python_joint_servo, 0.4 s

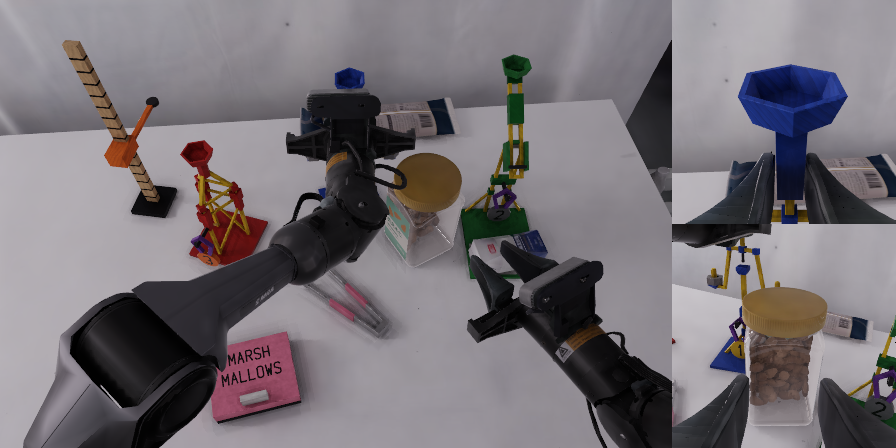R joints 18 82 -13 -14 -55 7, 322 -173 165, 90 40 -18, 41 -91 0, 37. L joints -47 125 -97 -77 -41 59, 533 -15 219, 98 -4 -18, -4 -100 0, 13. Camera 3 5 707, 58 1 -82, -4 -100 -4
right.servo_j([0.306, 1.435, -0.225, -0.252, -0.957, 0.120])
right.gripper.move(0.037)
left.servo_j([-0.817, 2.181, -1.686, -1.340, -0.713, 1.028])
left.gripper.move(0.013)

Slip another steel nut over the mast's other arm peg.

right.gripper.move(0.036)
left.servo_j([-0.818, 2.190, -1.665, -1.303, -0.721, 0.983])
left.gripper.move(0.011)
